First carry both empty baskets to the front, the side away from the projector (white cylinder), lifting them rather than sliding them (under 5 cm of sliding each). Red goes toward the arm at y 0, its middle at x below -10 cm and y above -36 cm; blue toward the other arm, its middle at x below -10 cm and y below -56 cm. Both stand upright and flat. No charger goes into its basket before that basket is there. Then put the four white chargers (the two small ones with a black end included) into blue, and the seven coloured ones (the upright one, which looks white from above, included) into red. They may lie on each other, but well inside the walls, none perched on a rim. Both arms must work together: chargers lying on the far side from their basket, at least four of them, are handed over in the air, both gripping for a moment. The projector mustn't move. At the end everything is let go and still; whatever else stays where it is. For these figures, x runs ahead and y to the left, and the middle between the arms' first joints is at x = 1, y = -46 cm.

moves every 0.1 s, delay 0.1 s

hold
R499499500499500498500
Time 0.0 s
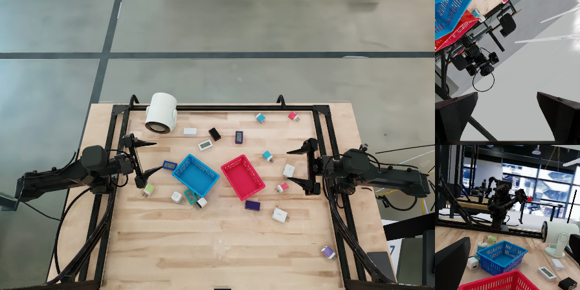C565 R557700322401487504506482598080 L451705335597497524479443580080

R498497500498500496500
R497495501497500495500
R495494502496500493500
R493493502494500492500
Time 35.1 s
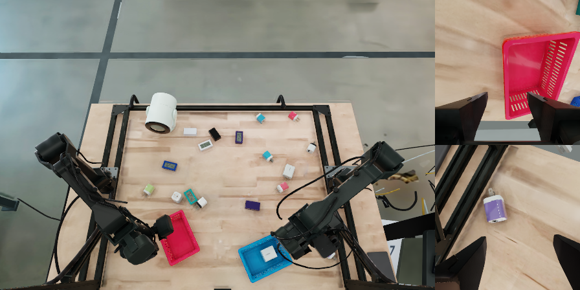C565 R585731266542585466417520448054 L449738268535593491586471542053

R515497502488486502500
R513497502489487502500
R511498501490489502500
R509498501491491502500
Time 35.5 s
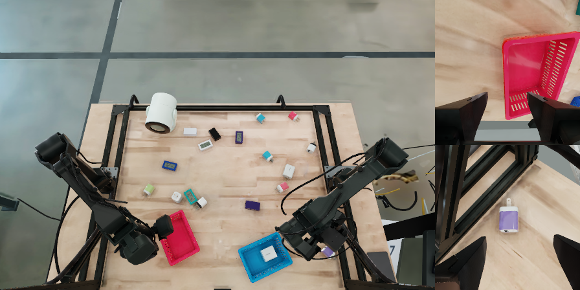C565 R591730267546580461428508431054 L449738268535593491586471542053

R507499501493493501500
R505499501495494501500
R503499501497497501500
hold
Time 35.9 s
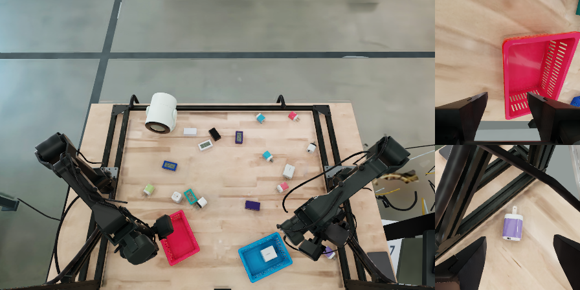C565 R593730267548577458435500424054 L449738268535593491586471542053

hold
hold
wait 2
R501505498
R503511497
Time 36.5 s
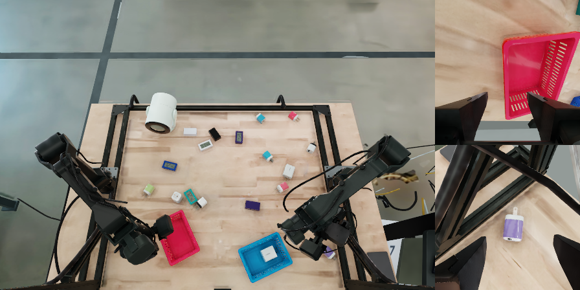C565 R593730267548577458435499424054 L449738268535593491586471542053

R504514497
R504514497500501500500
R503513496
R504513496
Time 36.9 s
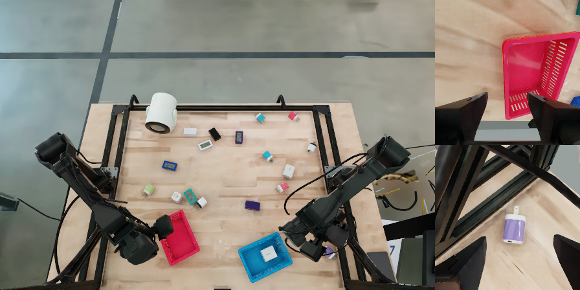C565 R595735266548577458435499424054 L449738268535593491586471542053

R504513497500501499500
R504514497
R503513497
R504513497500501500500
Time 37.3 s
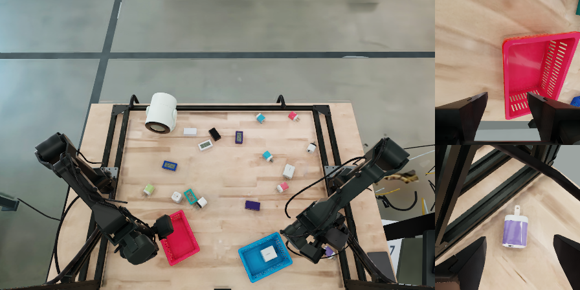C565 R596740265548577457434499425054 L449738268535593491586471542053

R504513497
R504514497
R504514497500501500500
R504513497
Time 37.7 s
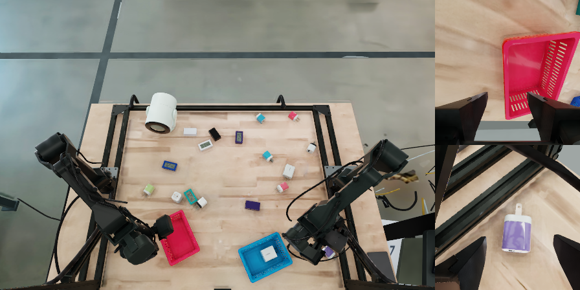C565 R598746263547577457433499426054 L449738268535593491586471542053

R504513497500502500500
R503513496
R502509498
R502507498
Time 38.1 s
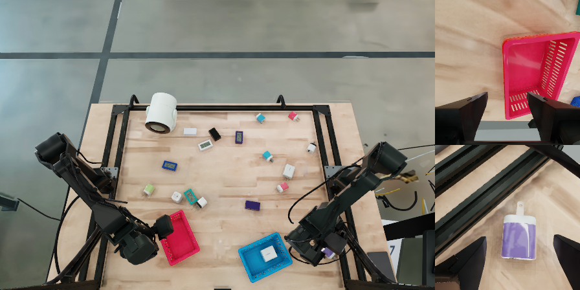C565 R599750262546577455432499427054 L449738268535593491586471542053

R503509498
R503509498
R501505499500501500460
R501502500500501499460
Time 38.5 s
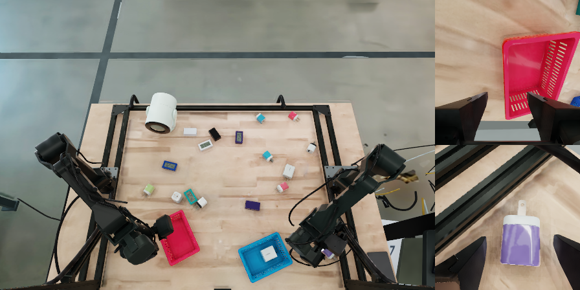C565 R600753261546577456432499427048 L449738268535593491586471542053

R500501500501500499460
R500500500500500500472
R500494500500500500472
R501489501501500500472
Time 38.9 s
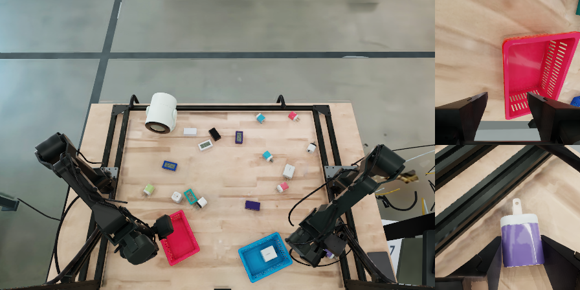C565 R600754261546577455431499428029 L449738268535593491586471542053

R499485498
R499486500
R499486500
R500486500
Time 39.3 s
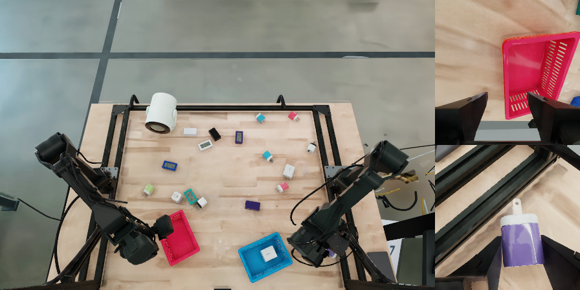C565 R600748261546577456431500427029 L449738268535593491586471542053

R500491500
R500497499
hold
hold
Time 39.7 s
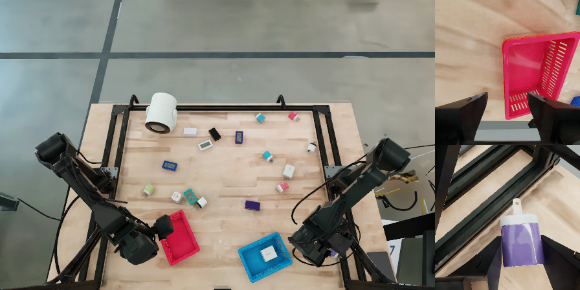C565 R600745262546577456431500427029 L449738268535593491586471542053

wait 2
R490499498499502504490
R466495494497507513490
R434486491496515525490
R406472492495523535490
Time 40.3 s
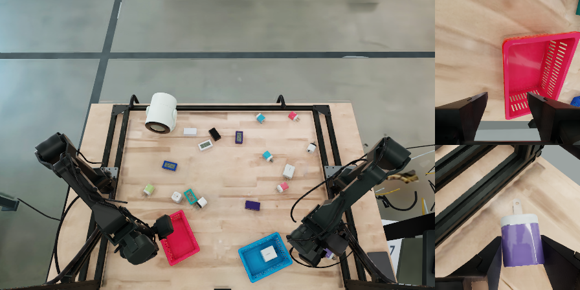C565 R592744260534581452427490432029 L449738268535593491586471542053

R390453500494530541490
R389436512492534542490
R403428524491533537490
R426433528492528529490
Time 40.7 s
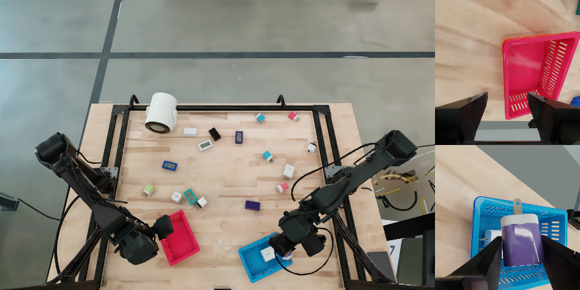C565 R550726261467577445425444466029 L449738268535593491586471542053

R456453521495518518490
R484481509498508507490
R497496502
R501501500
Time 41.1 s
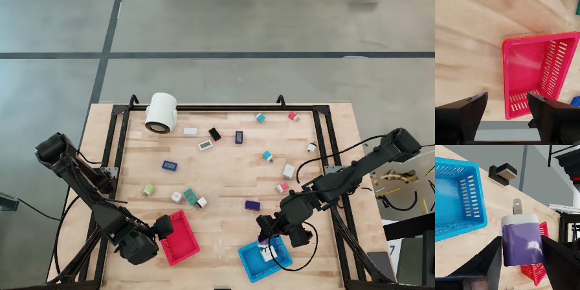C565 R534712268440564451434427485029 L449738268535593491586471542053

hold
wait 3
R491501504500503501490
R469505515501513503490
R443509531500525505490
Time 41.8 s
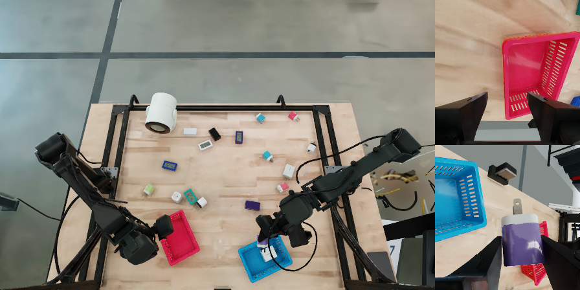C565 R532712269438563453434426487029 L449738268535593491586471542053

R425514550500535507490
R420518565499540508490
R427520574499542509490
R441520573498539510490
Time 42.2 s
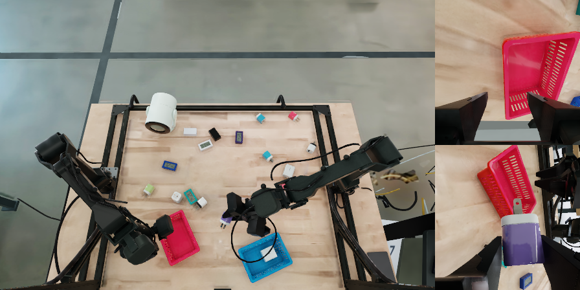C565 R503719289418556489443420517029 L449738268535593491586471542053

R459518563499531509490
R477512541499519506490
R491505516500508503490
R498502503
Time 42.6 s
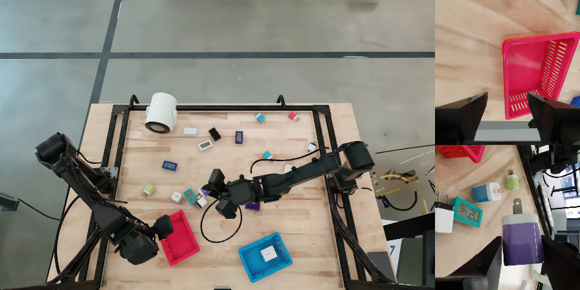C565 R489726311415548521461415535029 L449738268535593491586471542053

hold
hold
hold
hold
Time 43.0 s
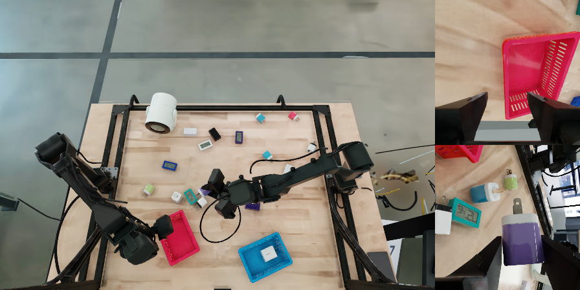C565 R489726310414547521462415535029 L449738268535593491586471542053

hold
L501500500500499500500
L504499502498495499500
L509497505495489497500
L514495509492484495500
L518494511490480493500
L520493514488476492500
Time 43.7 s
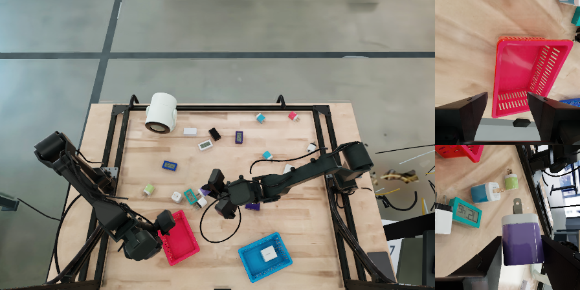C565 R489726311414547521462415535029 L453737270542590490576471558053

L522491517486473492500
L523489520484471491500
L523488523482469490500
L523487525480468488500
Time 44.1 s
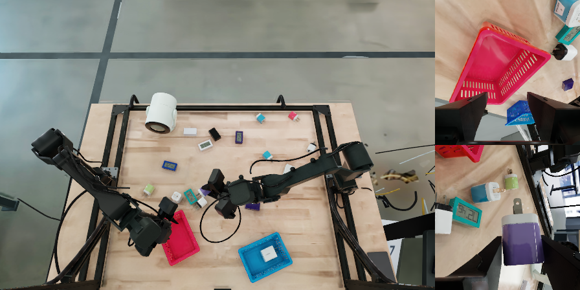C565 R489726311414547521462415535029 L463733277556583492545478587053

L521486527479468488500
L519485529479469488500
L517485530478470487500
L515485530478471487500
